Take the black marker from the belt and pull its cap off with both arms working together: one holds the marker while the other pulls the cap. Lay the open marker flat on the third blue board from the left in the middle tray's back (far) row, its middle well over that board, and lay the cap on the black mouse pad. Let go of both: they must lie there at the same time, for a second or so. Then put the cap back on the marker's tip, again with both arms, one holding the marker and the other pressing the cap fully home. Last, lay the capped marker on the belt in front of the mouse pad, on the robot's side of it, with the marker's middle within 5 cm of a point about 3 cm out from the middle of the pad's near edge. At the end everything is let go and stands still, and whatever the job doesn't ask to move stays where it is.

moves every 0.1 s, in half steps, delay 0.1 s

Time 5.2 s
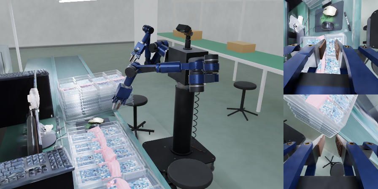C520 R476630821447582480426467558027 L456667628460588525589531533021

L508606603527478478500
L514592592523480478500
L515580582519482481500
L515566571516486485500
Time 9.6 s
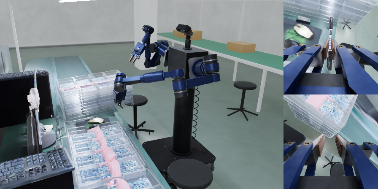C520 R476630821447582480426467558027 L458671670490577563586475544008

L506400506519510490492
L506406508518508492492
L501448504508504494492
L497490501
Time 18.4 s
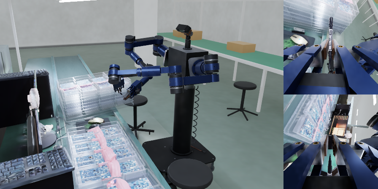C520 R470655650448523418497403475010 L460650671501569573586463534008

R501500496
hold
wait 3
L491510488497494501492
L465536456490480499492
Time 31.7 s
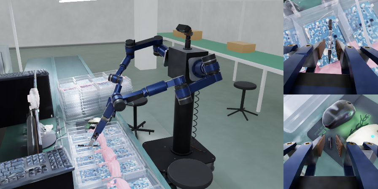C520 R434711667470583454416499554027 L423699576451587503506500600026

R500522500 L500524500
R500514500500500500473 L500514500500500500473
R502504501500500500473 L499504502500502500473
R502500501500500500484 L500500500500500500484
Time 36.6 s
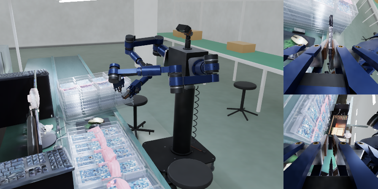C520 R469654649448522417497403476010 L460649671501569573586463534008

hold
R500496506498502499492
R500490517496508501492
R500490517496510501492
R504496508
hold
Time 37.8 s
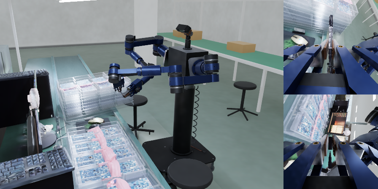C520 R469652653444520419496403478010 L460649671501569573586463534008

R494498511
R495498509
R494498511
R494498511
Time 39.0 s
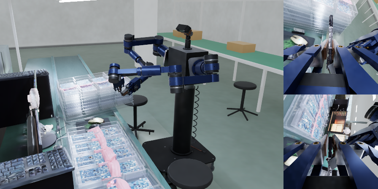C520 R466651659444520419496402478010 L460649671501569573586463534008

R498500506
R499500504
R499500504
R498500506
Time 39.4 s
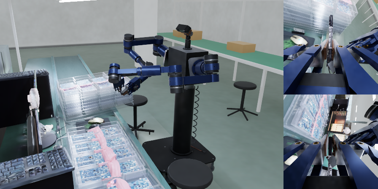C520 R466651660445520419496402478010 L460649672501568573586463534008

R496498505
R497498503
R496498505
R497500503
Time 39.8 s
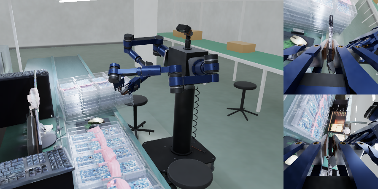C520 R466650660445520419496402478010 L460648672501568573586462534008

R497500503
R496498505
R496498505
R496500505
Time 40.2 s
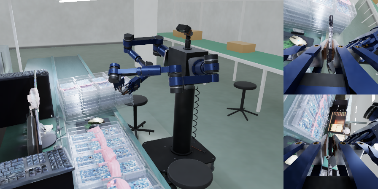C520 R466650661445520419496402478010 L461648673501568573586462534008

R497500503
hold
L499502496
hold
hold
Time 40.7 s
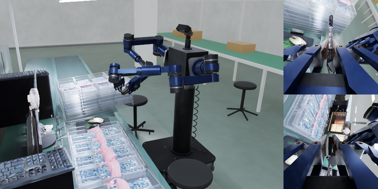C520 R466650661446520419496402478010 L461648673501568573586462533008

L497502497
L497502497
hold
hold
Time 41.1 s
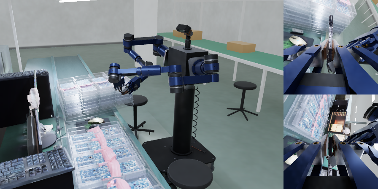C520 R466650661446520419496402478010 L461648673501568573586462533008

R502502494
R505502487
R503502491500500500517 L499500496
R503500497500500500517
R500500500500500500513
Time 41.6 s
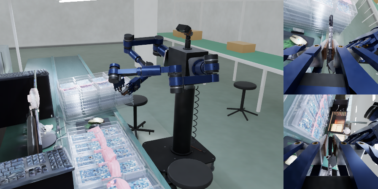C520 R466651660445520419496402478017 L461649672501569573586463534008

hold
hold
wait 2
R507498509
R514496520
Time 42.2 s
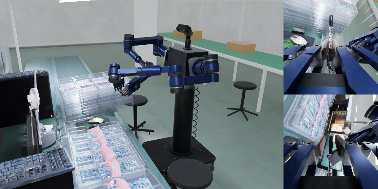C520 R466651661444520419496402478025 L460649671501569573586463534008

R513494522
R513494522
R515494522
R525472537500500500516
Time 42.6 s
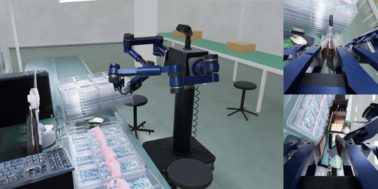C520 R469649665444520419496402478025 L460649671501569573586463534008

R533452550500500500516
R536444553500498500510
R536442555
R521464531
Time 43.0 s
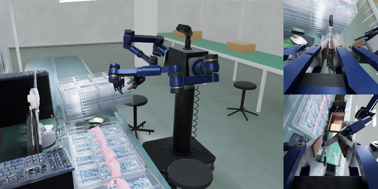C520 R476640676445521419495403478040 L460649671501569573586463534008

R502488505
hold
hold
L490532503495500502493
L468614508483498511493
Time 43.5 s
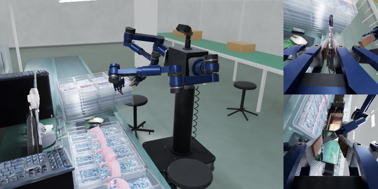C520 R479637678445520419496403478040 L460650671500569572586464535008

L450696514471498517493
L455738520462504523493
L468732525465508528493
L489694530470510523493
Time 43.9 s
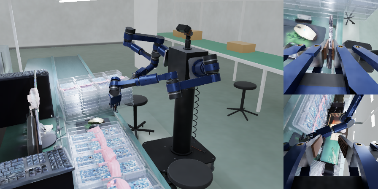C520 R479637678445520419496403478040 L449691673487583554591487540008

L500618523483508513493
L504546512494504504493
L503508503
hold
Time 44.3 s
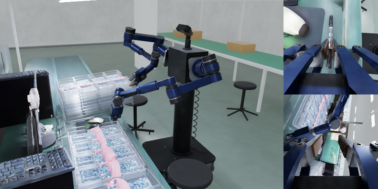C520 R478637678445520419496403478040 L448713677482587546593500537008

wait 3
L500502500
L501504498
L501506498
L500506500500502500493
L499504502
L500504500
L500506500
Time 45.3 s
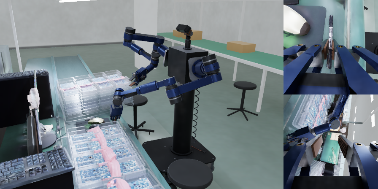C520 R478637678445520419496403478040 L448714676482587545593500536008

L500506500
hold
L500500500
hold
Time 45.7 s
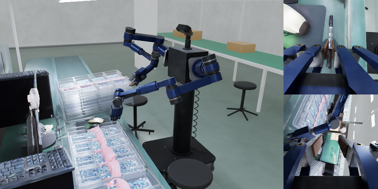C520 R478637678445520419496403478040 L448714676482587545593500536008

hold
hold
L500500500500500500514
L500500500500500500513
L500500500500500500510
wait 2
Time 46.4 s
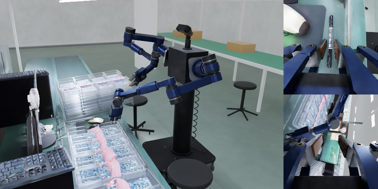C520 R478637678445520419496403478040 L448714676482587545593500536019

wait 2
L500466500
L500430500
L498410499500500500540
L497402497499500502540
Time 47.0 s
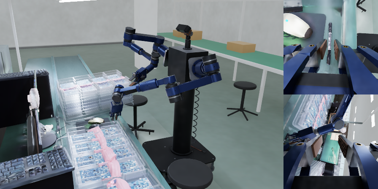C520 R478637678445520419496403478040 L448705677483587546593499537024

L497410497499500502529
L497422497500500500511
L496458499
L496488499
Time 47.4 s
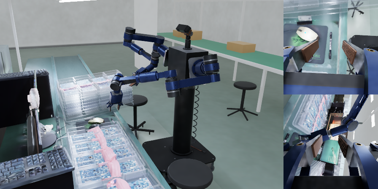C520 R478637678445520419496403478040 L448688676482588545593500536058

hold
hold
hold
hold
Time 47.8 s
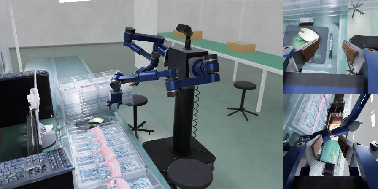C520 R478637678445520419496403478040 L447687676482587545593500536058

hold
hold
hold
hold
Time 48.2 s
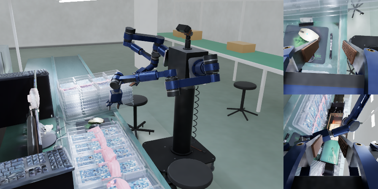C520 R478637678445520419496403478040 L447687676482587545593500536058

hold
hold
hold
hold
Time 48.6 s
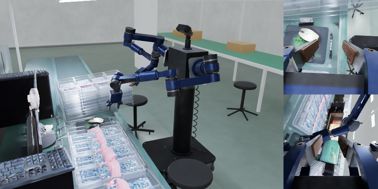C520 R478637678445520419496403478040 L447687676482587545593500536058

done
